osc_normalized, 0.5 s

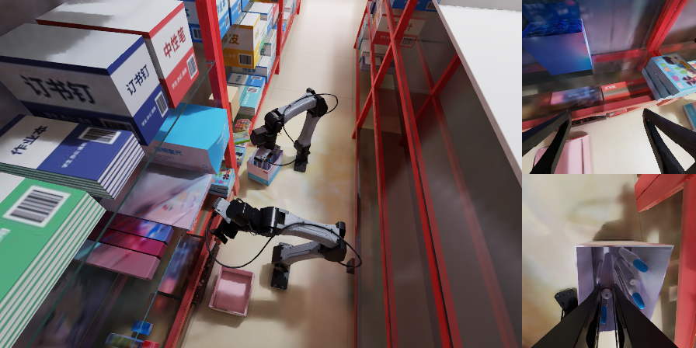R 178 -143 166, 9 8 -99, 96 -26 7, 18. L 262 305 309, 82 -15 -56, -19 -98 -1, 98. Camera 20 654 1130, 14 -58 -80, -97 -23 0

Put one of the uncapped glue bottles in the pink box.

[-0.070, -0.070, 0.363, 0.133, -0.130, 0.008, 0.74, -0.098, -0.275, -0.031, 0.003, 0.067, -0.172, -1.00]
